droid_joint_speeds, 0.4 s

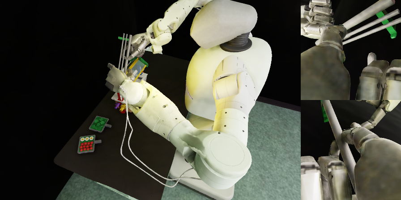R joints 135 -21 -32 105 9 -35 -17, 475 119 415, 13 91 -40, -90 27 34, 11, tips -28 -87 194, -25 -102 194, -15 -76 100, 4 -80 92, 22 -87 79. L joints 145 -84 -48 119 -50 -6 -6, 465 200 405, 28 -83 -48, 96 23 16, 58, tips -41 72 198, -39 140 198, -12 79 98, 5 80 91, 24 86 80. Camera 148 690 863, 22 -61 -76, -94 -34 0

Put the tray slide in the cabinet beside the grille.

[0.00, 0.00, 0.00, 0.00, 0.00, 0.00, 0.00, 1.00, 0.000, 0.000, 0.000, 0.000, 0.000, 0.000, 0.000, 0.000, 0.000, 0.000, 0.000, 0.000, 0.000, 0.000, 0.000, 0.33, -0.63, -0.15, 0.27, 0.07, 0.21, -0.27, 0.37, 0.000, 0.000, 0.000, 0.000, 0.000, 0.000, 0.000, 0.000, 0.000, 0.000, 0.000, 0.000, 0.000, 0.000, 0.000]
